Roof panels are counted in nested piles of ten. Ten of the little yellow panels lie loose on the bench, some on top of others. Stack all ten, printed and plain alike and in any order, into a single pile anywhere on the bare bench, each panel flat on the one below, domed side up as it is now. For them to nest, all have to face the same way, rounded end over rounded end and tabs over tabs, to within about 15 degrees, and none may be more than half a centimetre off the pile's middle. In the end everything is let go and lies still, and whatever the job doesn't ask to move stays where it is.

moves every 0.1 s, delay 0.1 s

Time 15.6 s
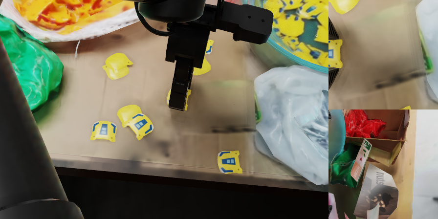C556 R630605384470524592595498531108e627636260 L519674372500600500478500402049e466565325

hold
hold
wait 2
L500494500
L500488500
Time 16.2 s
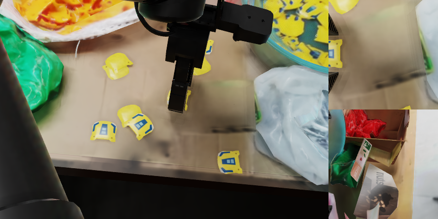C556 R630605384470524592595498531108e627636260 L519674372500600500478500402052e466564325

L484485510500513500500
L469486521500527500500
L452493530501531500500
L463498522501521501500
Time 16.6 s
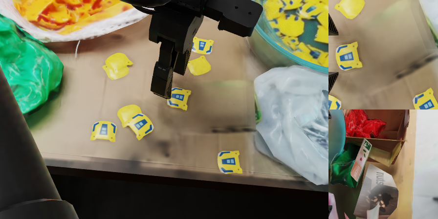C556 R630605384470524592595498531108e627636260 L510668378501600500447501415052e463563324

L463501523500520501500
L474501516499519500500
L465503520500515501500
L465505520500516500500
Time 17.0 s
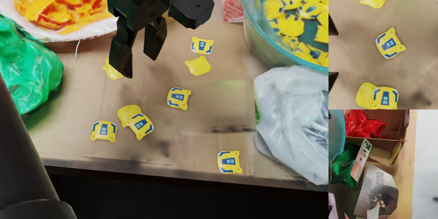C556 R630605384470524592595498531108e627636260 L498669385501600500426501433052e463566324

L476504514500509501500
L490502507
hold
hold
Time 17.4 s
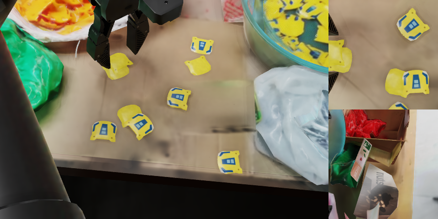C556 R630605384470524592595498531108e627636260 L492670389500600500421500439052e466570325

hold
hold
L501507499501499500500
L502514500502498500500
L501515498
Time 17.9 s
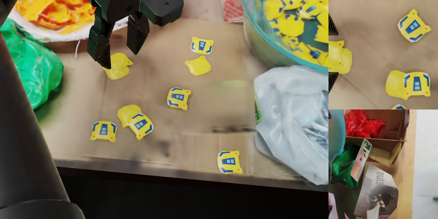C556 R630605384470524592595498531108e627636260 L492673389500600502422501437052e466571325

L499512498
L499506500
L500503501
L500501501500500500479
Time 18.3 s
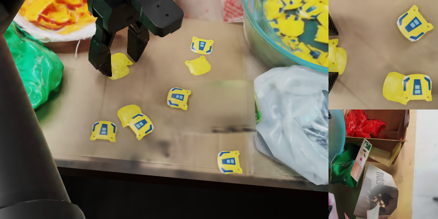C556 R630605384470524592595498531108e627636260 L492675389500600502422501437052e467572325

L500501500500500500479
L500501500500500500483
L502502500500500499492
L502498500500500499492
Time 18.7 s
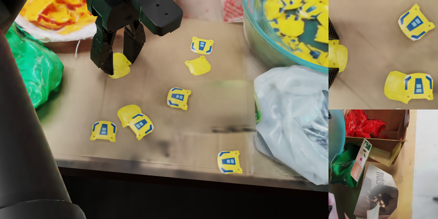C556 R630605384470524592595498531108e627636260 L492675389499600501422500437039e466571325

L502494500500499499492
L517485490500492499490
L530478481500485500490
L546484473500477499490
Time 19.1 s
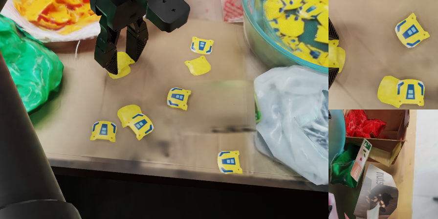C556 R630605384470524592595498531108e627636260 L497670386499600501431501428039e464568324

L535494477500480499490
L536499474499477499490
L525499482499480500490
L530501480499481500490
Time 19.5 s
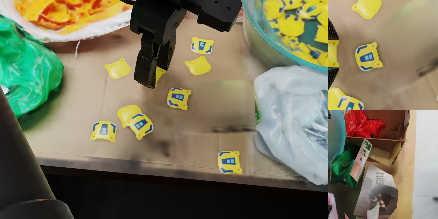C556 R630605384470524592595498531108e627636260 L511669377500600500457500410039e462563323

L531505480500475500490
L524504484500485499490
L509502493499497499490
hold
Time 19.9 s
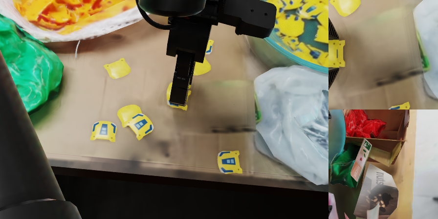C556 R630605384470524592595498531108e627636260 L519670372500600500478500402039e465564324

hold
hold
hold
L501504499
L503507498
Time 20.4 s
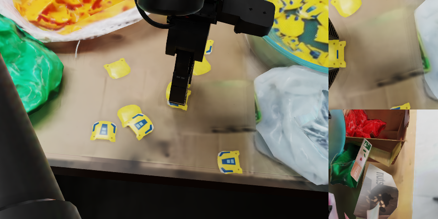C556 R630605384470524592595498531108e627636260 L519671372501600500478500402039e465564324

L503507499
L502505500
L501503501
L501502500
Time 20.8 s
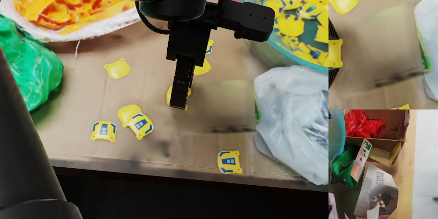C556 R630605384470524592595498531108e627636260 L519673372500600499479500402039e466565325

hold
hold
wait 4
L500501500501500500514
L500501500501500500514
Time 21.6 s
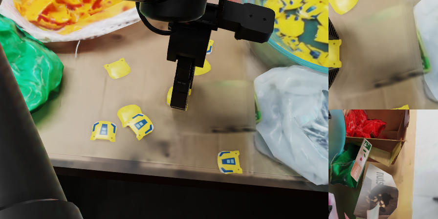C556 R630605384470524592595498531108e627636260 L520673372501600500478501402041e466565325

L500500499500500500511
L499500500500500500505
hold
hold
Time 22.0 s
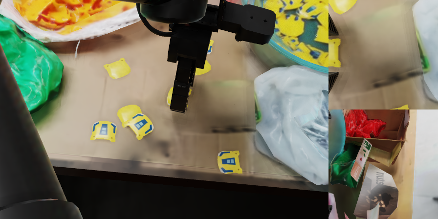C556 R630605384470524592595498531108e627636260 L520674372501600500478500402052e466565325

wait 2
L500494500
L500488500
L493485497500509500500
L487487493500518500500
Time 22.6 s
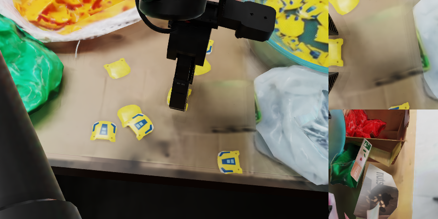C556 R630605384470524592595498531108e627636260 L518670371501600500469501405052e462562323

L471492485500533501500
L462496478500545501500
L455499475499547501500
L457499475499548501500
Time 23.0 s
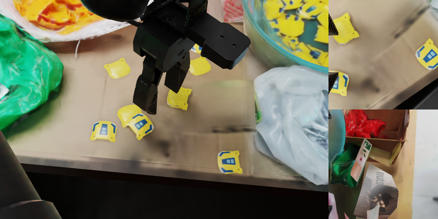C556 R630605384470524592595498531108e627636260 L506668363501600501424501435052e454558318

L457501477499548501500
L458502479500547500500
L467505484500535500500
L477507488499524500500
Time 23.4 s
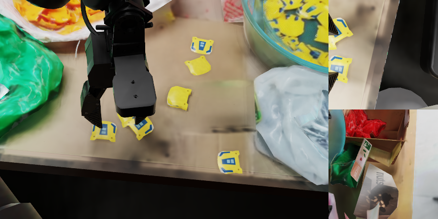C556 R630605384470524592595498531108e627636260 L489670354500600500400500499052e448555314

L490505495500512500500
L496501499
hold
hold
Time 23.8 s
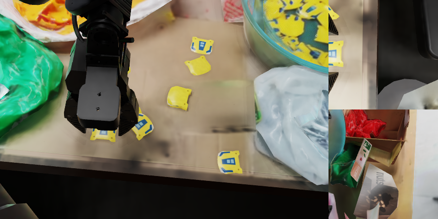C556 R630605384470524592595498531108e627636260 L488671353500600500400500505052e447556314

hold
L500507500
L500514500
L500515499
L500511499
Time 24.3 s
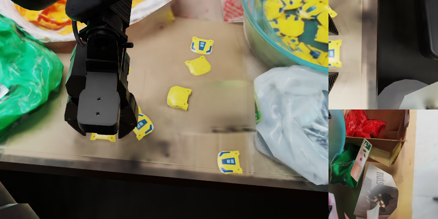C556 R630605384470524592595498531108e627636260 L487675353500600500400500505052e447557314

L501506500
L501503500
L501501500499501500479
L500501500500501500479
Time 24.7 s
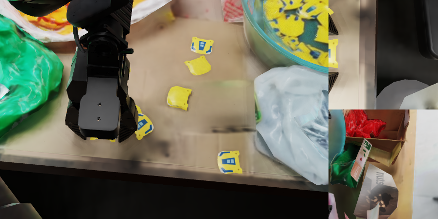C556 R630605384470524592595498531108e627636260 L487676353500600500400500505044e448558315

L501501500500500500483
L501503498499500500492
L501499498499500500492
L500495498500500500492
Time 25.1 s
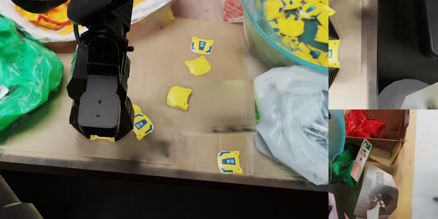C556 R630605384470524592595498531108e627636260 L487675353500600500400500506039e448557315

L507484502500491500490
L515475509500482500490
L527481518501467500490
L536491523501455500490
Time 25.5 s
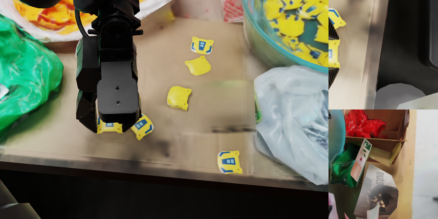C556 R630605384470524592595498531108e627636260 L493668357500600500403500477039e449556315

L540498521500453500490
L541500521500453500490
L542501521500452500490
L542503521500452499490
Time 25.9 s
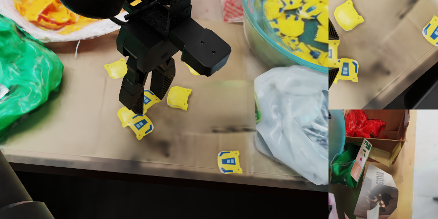C556 R630605384470524592595498531108e627636260 L508668367499600500443500418039e456559319

L534505516500464499490
L524506512500476500490
L513504506500488500490
L506501502500497499490
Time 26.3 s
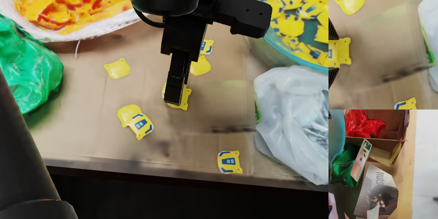C556 R630605384470524592595498531108e627636260 L518670372500600500478500403039e464563324

hold
hold
hold
hold
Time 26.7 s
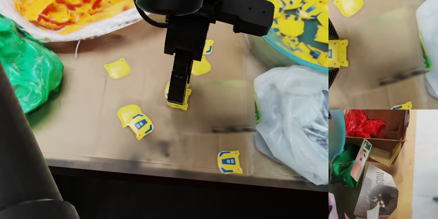C556 R630605384470524592595498531108e627636260 L518670372500600500478500402039e465564324

L503504499
L504507499
L504507499
L502505500
L501503500
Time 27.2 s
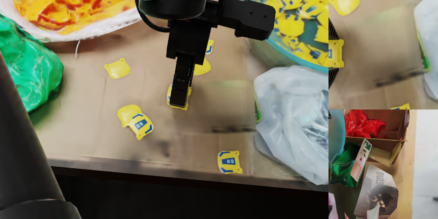C556 R630605384470524592595498531108e627636260 L519672372500600500478500402039e465565324

hold
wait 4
L500501500
hold
L500500500500500500514
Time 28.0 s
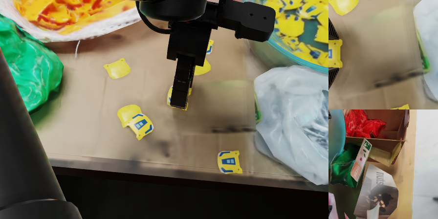C556 R630605384470524592595498531108e627636260 L519673372501600500478500402039e465565325

L500500500500500500514
L500500500500500500511
L500500500500500500505
hold
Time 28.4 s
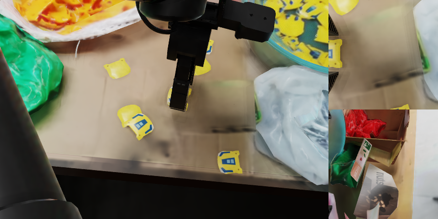C556 R630605384470524592595498531108e627636260 L519673372501600500478500402051e465565325

hold
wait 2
L500494500
L500488500
L490486492500510500500
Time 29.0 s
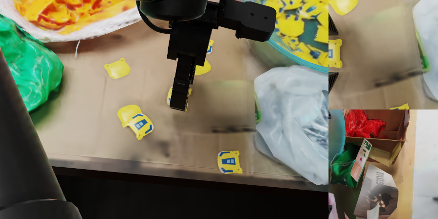C556 R630605384470524592595498531108e627636260 L519670371501600500475501403052e462563323

L480488484501521500500
L467494474501531501495
L463498468501537500495
L466504470500532500500
